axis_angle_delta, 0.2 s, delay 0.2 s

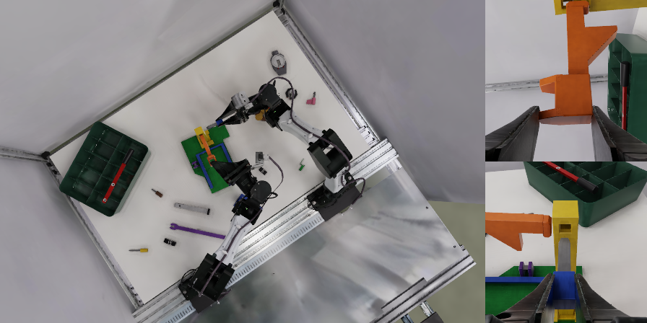R 438 -80 219, 17 99 1, 99 -17 0, 16. L 323 9 226, 99 10 -9, -9 1 -100, 38. Camera 205 -15 1425, 6 -4 -100, -56 -83 0

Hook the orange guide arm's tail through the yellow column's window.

right position: 0.0 0.0 0.0; rotation: -0.13 0.96 0.26 0.1; gripper: 0.0
left position: 1.3 -0.3 0.4; rotation: -0.55 -0.83 -0.06 0.4; gripper: 0.0
